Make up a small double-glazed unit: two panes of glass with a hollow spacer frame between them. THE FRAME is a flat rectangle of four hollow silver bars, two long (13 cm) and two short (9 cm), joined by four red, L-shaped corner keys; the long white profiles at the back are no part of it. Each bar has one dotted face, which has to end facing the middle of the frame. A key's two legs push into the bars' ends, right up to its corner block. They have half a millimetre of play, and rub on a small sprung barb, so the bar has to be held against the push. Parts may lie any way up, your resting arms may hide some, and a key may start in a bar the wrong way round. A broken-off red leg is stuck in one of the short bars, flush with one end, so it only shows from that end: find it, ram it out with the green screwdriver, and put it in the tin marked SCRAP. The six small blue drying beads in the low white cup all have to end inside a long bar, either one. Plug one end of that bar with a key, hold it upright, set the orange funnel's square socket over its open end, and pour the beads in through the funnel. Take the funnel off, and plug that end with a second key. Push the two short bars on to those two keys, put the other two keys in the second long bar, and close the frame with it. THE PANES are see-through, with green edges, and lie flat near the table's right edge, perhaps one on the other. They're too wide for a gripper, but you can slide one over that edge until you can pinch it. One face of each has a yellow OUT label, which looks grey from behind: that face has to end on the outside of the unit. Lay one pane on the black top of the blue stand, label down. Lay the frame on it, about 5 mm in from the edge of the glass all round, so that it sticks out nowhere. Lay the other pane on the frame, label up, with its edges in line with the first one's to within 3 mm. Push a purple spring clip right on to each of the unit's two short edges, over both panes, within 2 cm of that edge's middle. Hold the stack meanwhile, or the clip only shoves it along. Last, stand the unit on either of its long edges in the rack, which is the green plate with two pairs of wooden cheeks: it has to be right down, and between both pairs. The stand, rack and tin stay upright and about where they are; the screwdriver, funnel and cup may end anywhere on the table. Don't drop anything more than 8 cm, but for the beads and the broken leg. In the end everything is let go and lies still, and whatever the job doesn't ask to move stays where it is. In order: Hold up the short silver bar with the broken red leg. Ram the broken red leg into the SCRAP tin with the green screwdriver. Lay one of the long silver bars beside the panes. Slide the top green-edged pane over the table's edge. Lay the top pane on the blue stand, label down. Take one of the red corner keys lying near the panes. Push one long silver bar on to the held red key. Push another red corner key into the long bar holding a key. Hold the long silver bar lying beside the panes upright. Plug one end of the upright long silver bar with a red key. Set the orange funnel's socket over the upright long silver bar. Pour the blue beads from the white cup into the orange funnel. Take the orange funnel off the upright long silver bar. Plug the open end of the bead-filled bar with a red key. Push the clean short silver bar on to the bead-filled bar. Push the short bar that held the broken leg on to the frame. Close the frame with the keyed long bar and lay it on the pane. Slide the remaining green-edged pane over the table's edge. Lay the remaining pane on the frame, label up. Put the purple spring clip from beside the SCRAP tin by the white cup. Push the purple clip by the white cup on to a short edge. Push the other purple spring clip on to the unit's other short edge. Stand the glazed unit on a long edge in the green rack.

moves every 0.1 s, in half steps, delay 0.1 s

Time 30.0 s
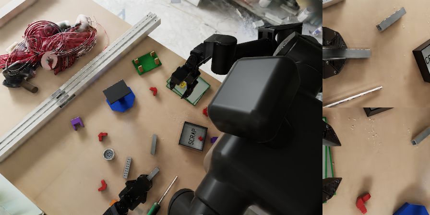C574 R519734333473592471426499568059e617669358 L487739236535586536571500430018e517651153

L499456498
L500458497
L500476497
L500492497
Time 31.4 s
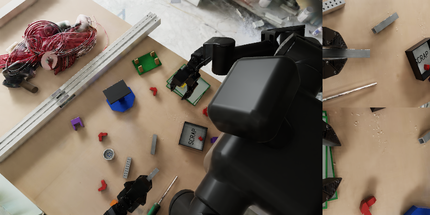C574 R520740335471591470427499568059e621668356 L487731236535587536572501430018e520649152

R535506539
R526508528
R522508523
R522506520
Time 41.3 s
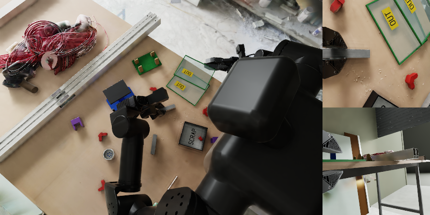C574 R557744380400497505496600493033e625682328 L503739315548586517533500406018e479680218

R496498498
R497498497
R497498497
R497500497
R496500498
R496500498
R496498498
R497498497
R497500497
R497500497
R496500498
R496500498 L500502500500500500518
R496500498 L500500500500500500518
R497500497 L500500500500500500516
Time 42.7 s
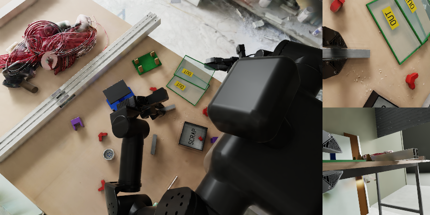C574 R557744379400497505496600492033e625682327 L503740314548586517533500406023e479680218

R497500497 L501498502501500502508
R497500497
R497500497
R497500497
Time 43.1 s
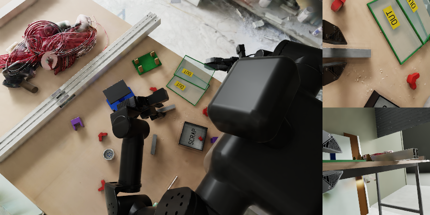C574 R557744379400496505496600492033e625682327 L502740314547587517533500406035e479680218

hold
L494486499
L487474497
L474458501500502503500
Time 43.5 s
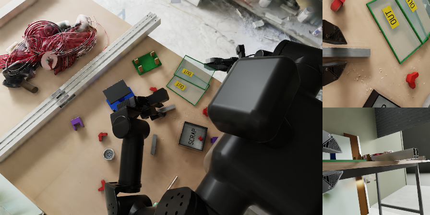C574 R556744379400496505496600492033e625682327 L503740314547587517533500406035e479680217

L466448503501506507500
L468460521501512517500
L471478534499516524500
L486488546499522527500e466470565
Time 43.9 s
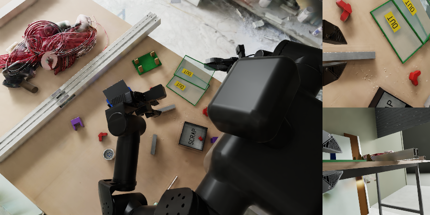C574 R556744379400496505496600492033e625682327 L497732314543589514529501404035e475677219

L487492550502524530500e465464568
L481494552501526533500
L483494551498526533500
L485494551498524533500
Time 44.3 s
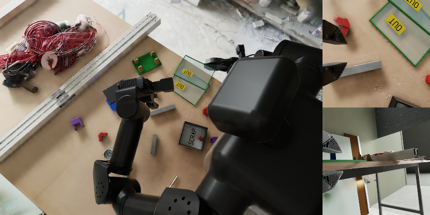C574 R556744379400496505496600492033e625682327 L494732324523597507511505401035e470671233

L488494551500524531500
L488494549499524530500e487456568
L489494543498522525500e487454563
L486492533499516521500
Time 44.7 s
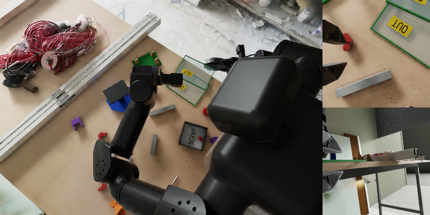C574 R556744379400496505496600492033e625682327 L492732332503600504494504400035e469666246

L489494527501512517500
L494496524499512514500
L495496522499510511500e496470532
L495496519501508510500e492468528
